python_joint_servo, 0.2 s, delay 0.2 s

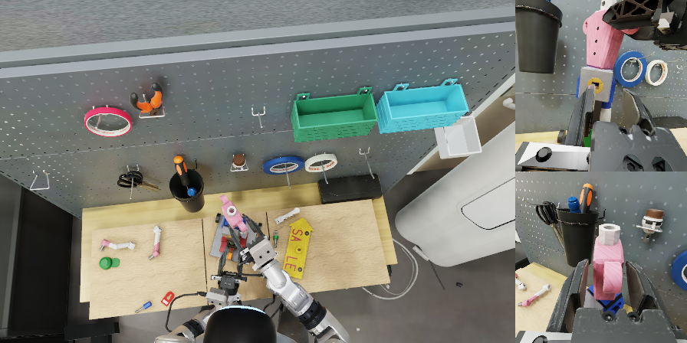R joints -21 -17 39 -20 24 13 -12, 305 50 295, 78 63 1, 63 -78 -3, 40. L joints -5 17 -48 27 16 -53 59, 249 61 210, 94 -6 35, -6 -100 -1, 30. Camera 75 -10 1257, 36 2 -93, 8 -100 1
right.servo_j([-0.362, -0.296, 0.687, -0.347, 0.417, 0.225, -0.201])
right.gripper.move(0.040)
left.servo_j([-0.087, 0.298, -0.842, 0.471, 0.283, -0.927, 1.038])
left.gripper.move(0.030)

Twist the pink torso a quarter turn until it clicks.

right.servo_j([-0.417, -0.251, 0.684, -0.274, 0.415, 0.233, -0.206])
